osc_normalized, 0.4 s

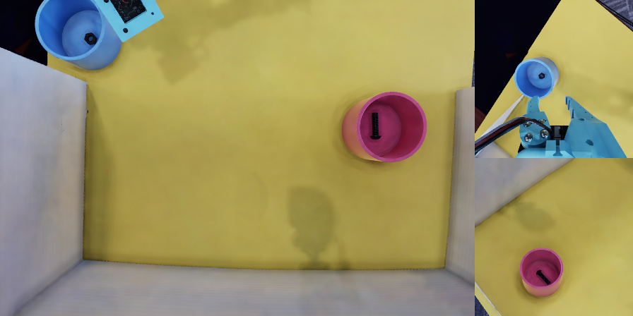R 80 -196 118, 6 -21 -98, -60 77 -20, 35. Camera 233 -41 446, 4 -1 -100, -5 100 -1

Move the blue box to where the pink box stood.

[-0.002, 0.002, 0.000, 0.010, 0.006, 0.011, 0.38]
